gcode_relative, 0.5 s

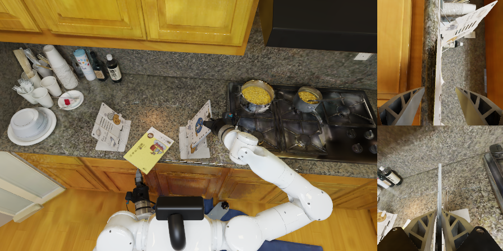R 496 -128 271, 78 30 -55, 5 -90 -43, 5. L 331 224 7, 98 22 2, -2 0 100, 44. Camera -90 -17 1146, 53 -1 -85, 1 -100 1

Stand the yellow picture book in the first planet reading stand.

T1 G91 G1 X0.0 Y0.0 Z0.0 A0.0 B0.0 C0.0 S0.0
T2 G91 G1 X4.2 Y-2.2 Z-3.1 A0.1 B1.0 C2.1 S44.8
